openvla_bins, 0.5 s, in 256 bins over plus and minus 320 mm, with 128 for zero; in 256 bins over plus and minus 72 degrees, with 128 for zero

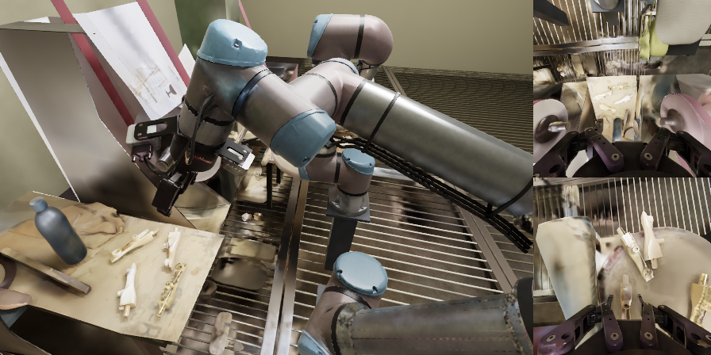R 293 -260 1445, 1 78 62, -33 59 -74, 49. L -172 36 526, -45 64 63, -26 58 -77, 88. Camera 768, -1 -79 -62

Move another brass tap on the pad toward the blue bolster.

127 138 135 128 128 128 145 128 128 128 128 128 128 255
